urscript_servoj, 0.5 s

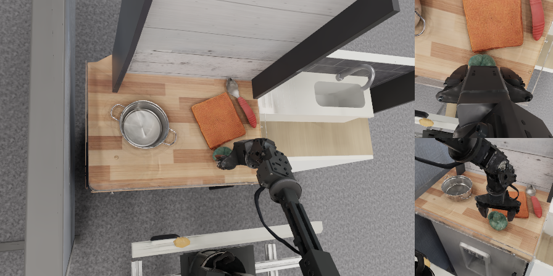R joints -15 -5 48 9 38 -36, 235 -50 55, 18 4 -98, 24 -97 1, 51. Camera 146 251 716, 18 -34 -92, -5 -94 34
servoj([-0.2534, -0.0814, 0.8299, 0.1553, 0.6696, -0.6300])
rq_move(0)

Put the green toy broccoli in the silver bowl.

servoj([-0.2519, -0.0728, 0.8390, 0.1672, 0.6633, -0.6467])
